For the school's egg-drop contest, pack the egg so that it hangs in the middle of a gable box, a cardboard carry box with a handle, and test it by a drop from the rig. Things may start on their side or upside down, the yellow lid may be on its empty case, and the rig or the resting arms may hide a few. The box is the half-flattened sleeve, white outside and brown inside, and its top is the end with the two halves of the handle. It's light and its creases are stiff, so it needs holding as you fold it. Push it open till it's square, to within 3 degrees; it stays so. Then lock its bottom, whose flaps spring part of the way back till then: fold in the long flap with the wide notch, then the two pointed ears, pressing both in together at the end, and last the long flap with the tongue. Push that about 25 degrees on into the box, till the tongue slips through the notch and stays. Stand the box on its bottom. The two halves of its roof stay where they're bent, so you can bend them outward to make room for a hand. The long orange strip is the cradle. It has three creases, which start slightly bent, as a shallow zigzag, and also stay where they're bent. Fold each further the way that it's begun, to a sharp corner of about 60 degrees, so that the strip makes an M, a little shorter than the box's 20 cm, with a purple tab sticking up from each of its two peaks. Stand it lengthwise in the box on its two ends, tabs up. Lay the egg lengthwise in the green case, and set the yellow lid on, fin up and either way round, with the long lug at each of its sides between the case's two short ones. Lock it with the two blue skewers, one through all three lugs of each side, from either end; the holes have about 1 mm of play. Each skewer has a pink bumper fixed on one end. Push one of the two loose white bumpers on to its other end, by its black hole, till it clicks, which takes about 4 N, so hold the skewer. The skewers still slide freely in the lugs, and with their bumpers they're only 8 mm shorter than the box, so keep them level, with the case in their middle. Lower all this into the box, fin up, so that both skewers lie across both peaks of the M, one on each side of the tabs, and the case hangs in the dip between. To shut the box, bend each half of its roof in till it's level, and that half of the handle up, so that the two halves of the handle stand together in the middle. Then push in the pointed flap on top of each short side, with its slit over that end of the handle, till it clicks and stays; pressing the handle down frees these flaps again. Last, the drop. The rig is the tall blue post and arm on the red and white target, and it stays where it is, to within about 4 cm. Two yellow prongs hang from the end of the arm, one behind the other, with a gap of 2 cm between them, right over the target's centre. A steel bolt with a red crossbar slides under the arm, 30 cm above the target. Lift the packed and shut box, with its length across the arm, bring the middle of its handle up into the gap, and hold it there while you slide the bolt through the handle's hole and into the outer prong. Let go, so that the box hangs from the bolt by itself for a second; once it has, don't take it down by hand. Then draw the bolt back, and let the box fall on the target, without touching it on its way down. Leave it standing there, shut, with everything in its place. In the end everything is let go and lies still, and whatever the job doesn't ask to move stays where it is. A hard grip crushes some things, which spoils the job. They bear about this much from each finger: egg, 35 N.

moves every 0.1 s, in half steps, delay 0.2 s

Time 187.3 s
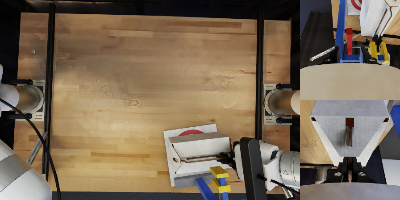C588 R559658205439579493511499401005e698598243 L534625175561579508487500599039e416589241

R502496492
hold
hold
hold
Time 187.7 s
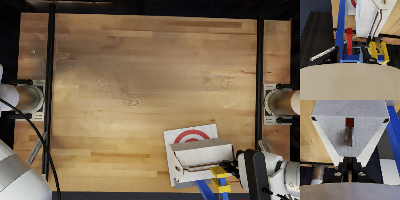C588 R560657201439579493512500401005e698598242 L534625175561579508487500599039e416589241

hold
hold
hold
hold
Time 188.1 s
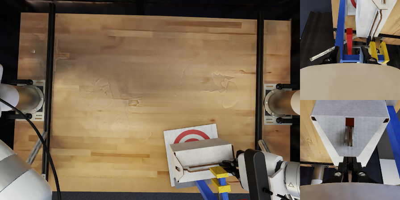C588 R560657201439579493513500401005e698598242 L534625175561579508487500599039e416589241

hold
R500480498 L506512502
R500460498 L514522501
R498444498 L522540505
